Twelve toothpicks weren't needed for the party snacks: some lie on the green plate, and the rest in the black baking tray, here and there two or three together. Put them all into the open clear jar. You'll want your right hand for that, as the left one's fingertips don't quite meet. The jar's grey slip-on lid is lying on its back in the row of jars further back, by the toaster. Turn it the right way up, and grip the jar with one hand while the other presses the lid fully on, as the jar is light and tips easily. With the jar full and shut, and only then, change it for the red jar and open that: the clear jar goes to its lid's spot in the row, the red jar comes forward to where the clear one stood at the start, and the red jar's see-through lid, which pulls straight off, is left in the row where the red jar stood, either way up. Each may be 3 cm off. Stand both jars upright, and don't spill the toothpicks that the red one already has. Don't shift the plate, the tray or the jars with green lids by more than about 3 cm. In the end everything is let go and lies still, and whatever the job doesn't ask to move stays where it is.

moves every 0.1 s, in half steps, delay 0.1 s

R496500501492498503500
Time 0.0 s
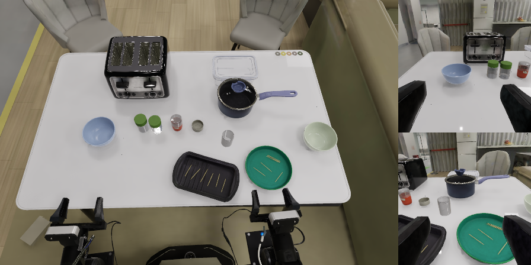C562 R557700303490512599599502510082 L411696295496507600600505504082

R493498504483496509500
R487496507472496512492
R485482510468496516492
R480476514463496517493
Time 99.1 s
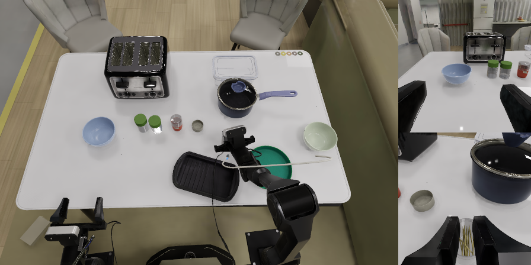C562 R530723367475546585596499529013 L411696295496507600600505504081

R499462496501502501500
R484458499504504501500
R470462505507504504500
R455474512509508506500
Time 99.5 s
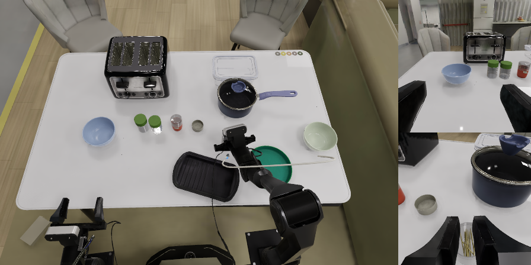C562 R529718366475546585596500529013 L411696295496507600600505504081

R445480519511512506500
R441486520511518503500
R445496522510522501500
R446506520504524499523
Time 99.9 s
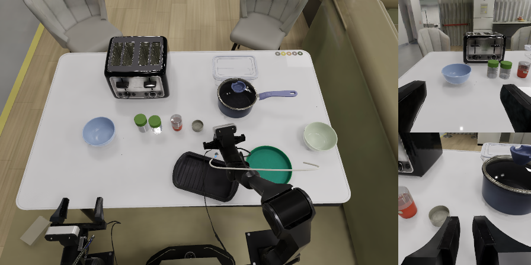C562 R519715367479541589597501523013 L411696295496507600600505504081

R448508519501524496523
R444514518494520494536
R441520518490518493526
R446530518489512494518
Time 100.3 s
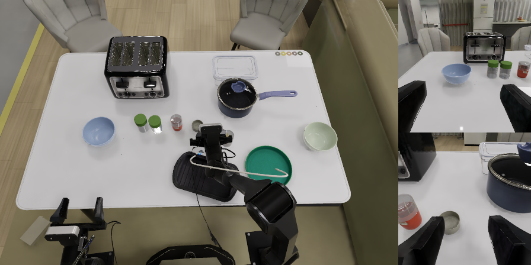C562 R511716369489541591599501511048 L411696295496507600600505504081

R455534517490506496507
R462532516493502496500
R472522514
R478516514
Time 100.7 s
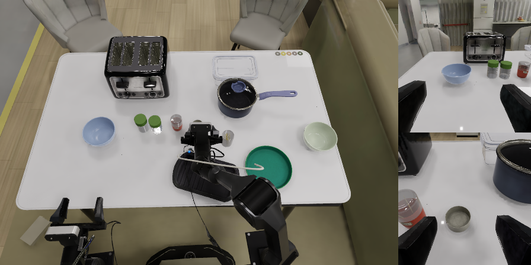C562 R504723372497547588600500503066 L411696295496507600600505504081

R480514514
R482512516
R483510514500494500500
R482506516501494499500
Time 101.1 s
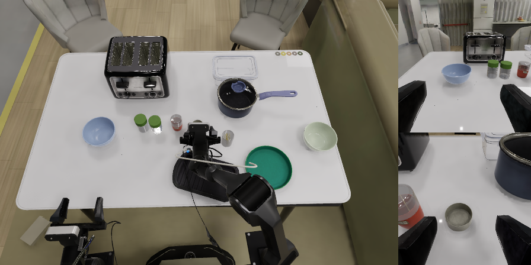C562 R503726373499548588600499502066 L411696295496507600600505504081

R480506517501494499500
R483506517501494499500
R486502511501494499500
R487496510501494499500
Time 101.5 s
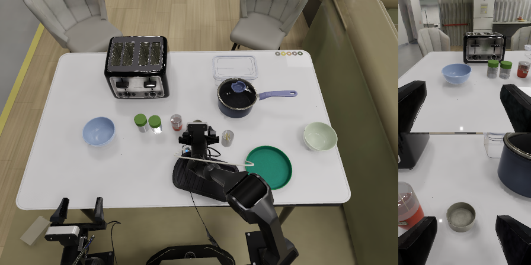C562 R502729374499548588600499502066 L411696295496507600600505504081

R489492509503492500500
R489492509503494500500
R489492509501494499500
R489494506501492499500
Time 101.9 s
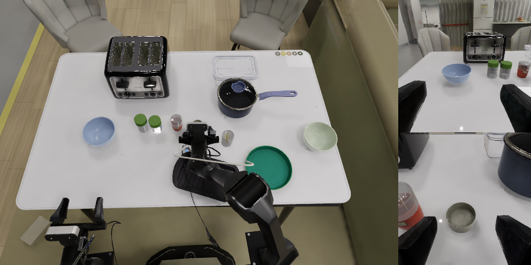C562 R502729375499548588600499502066 L411696295496507600600505504081

R489494506500494500500
R492498503
R493498501
hold
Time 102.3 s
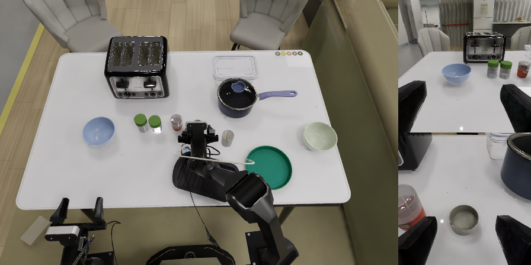C562 R501728376497548588600499504066 L411696295496507600600505504081

hold
hold
hold
R500516514 L501472504509502503500
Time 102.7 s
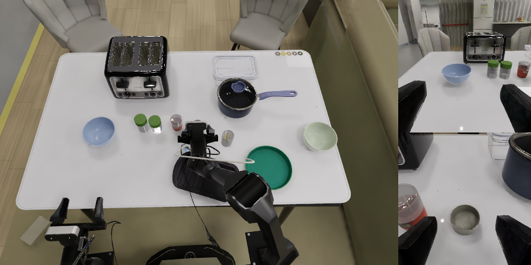C562 R501728376496548588600499504066 L411696295496507600600505504081

R499532527 L506446508517502505500
R500536528 L507418510527504507500
R500534525 L510396510534504508500
R499526521 L510384510537504511500
